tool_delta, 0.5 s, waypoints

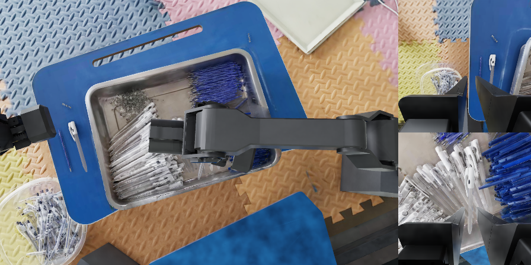R 13 709 83, -4 100 1, 97 4 -25, 18. L -359 642 100, -5 99 13, 94 1 34, 13. Camera 761, 0 98 17, 100 0 0

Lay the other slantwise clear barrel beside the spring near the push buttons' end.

R501501518499500501501 L500500500500500500501
